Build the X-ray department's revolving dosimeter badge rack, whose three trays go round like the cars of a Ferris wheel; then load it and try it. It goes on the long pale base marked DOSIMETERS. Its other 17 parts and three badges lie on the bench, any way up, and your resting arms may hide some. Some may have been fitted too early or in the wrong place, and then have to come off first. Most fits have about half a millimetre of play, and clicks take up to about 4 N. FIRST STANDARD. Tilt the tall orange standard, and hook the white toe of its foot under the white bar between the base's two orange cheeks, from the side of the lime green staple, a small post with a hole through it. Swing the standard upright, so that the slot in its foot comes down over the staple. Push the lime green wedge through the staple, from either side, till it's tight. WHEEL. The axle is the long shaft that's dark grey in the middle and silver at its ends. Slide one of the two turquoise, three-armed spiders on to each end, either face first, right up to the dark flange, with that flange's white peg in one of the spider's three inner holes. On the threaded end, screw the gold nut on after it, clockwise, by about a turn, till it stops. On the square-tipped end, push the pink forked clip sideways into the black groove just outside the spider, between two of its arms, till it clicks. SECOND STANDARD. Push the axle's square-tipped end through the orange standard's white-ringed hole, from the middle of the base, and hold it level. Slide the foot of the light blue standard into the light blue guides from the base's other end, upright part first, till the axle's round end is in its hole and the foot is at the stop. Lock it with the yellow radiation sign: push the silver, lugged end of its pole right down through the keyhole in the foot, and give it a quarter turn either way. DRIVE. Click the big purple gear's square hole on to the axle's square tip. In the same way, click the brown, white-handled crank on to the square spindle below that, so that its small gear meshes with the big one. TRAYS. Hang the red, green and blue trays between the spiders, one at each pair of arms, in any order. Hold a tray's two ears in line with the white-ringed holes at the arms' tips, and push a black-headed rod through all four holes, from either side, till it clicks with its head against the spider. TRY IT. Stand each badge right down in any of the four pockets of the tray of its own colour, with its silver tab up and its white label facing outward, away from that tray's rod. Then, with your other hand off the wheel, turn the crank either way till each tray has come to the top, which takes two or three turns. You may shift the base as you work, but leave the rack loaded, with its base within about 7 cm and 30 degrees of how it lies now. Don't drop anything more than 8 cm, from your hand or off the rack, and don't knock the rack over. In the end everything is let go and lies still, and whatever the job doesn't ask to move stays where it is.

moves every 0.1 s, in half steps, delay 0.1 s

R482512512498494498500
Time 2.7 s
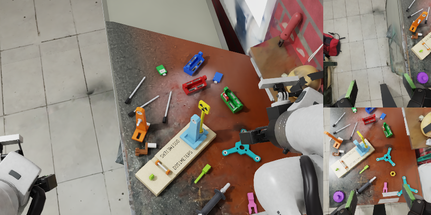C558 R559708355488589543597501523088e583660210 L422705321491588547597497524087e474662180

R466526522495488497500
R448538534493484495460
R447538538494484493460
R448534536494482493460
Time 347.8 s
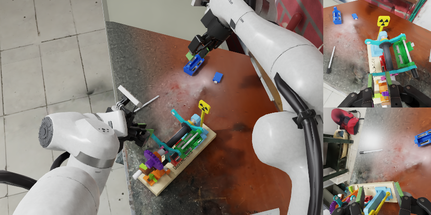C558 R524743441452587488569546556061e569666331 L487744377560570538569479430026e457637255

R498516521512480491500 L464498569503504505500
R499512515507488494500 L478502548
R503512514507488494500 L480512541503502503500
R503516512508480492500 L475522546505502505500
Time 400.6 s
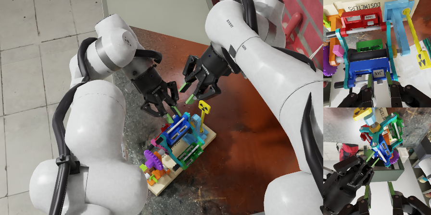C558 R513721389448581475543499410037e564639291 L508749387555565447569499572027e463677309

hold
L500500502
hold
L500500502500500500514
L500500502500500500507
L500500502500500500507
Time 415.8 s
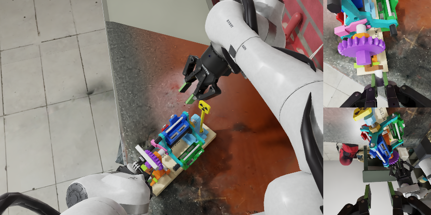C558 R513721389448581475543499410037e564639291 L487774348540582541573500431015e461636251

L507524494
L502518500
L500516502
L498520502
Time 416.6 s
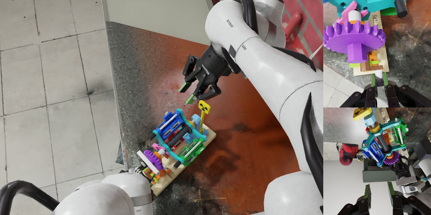C558 R513721389448581475543499410037e564639291 L487781348539582542573500431015e462638259

L495512505
L497508503
L500504500
hold
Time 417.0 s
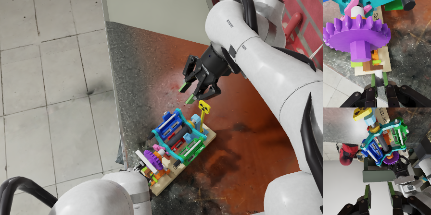C558 R513721389448581475543499410037e564639291 L486782349539582542573500431015e462638261

hold
hold
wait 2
L502500500
L500500500500500500525
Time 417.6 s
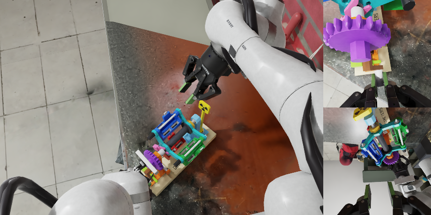C558 R513721389448581475543499410037e564639291 L486782349539582542573500431015e462638261

L500500500500500500525
L500500500500500500525
L497496505500498500516
L489480498502498500507
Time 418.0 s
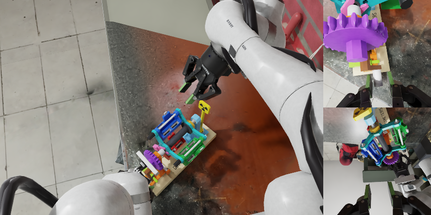C558 R513721389448581475543499410037e564639291 L486783349540582541572500431041e462638259

L483468487
L478454474
L477450470
L476450473
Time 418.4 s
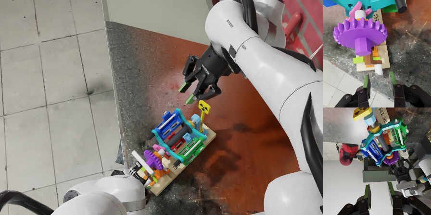C558 R513721389448581475543499410037e564639291 L483775346539582542573501431040e460636249

L476450475
L481460478
L486468481
L492486490
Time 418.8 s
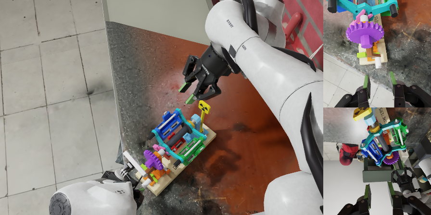C558 R513721389448581475543499410037e564639291 L479767341540582542573500431040e458635236

L497494497
hold
hold
hold
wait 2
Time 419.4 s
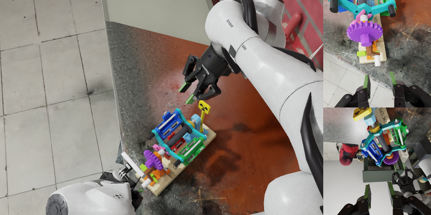C558 R513721389448581475543499410037e564639291 L478766341540582542573500431040e457635233

hold
hold
hold
hold
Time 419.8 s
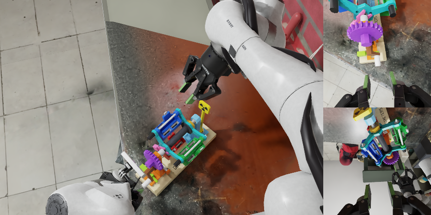C558 R513721389448581475543499410037e564639291 L478766341540582542573500431040e457635233

hold
hold
hold
hold
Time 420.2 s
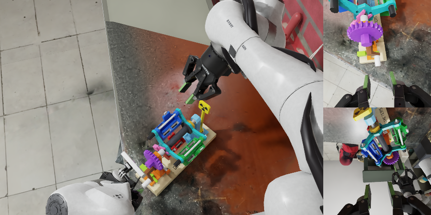C558 R513721389448581475543499410037e564639291 L478766341540582542573500431040e457635233

done
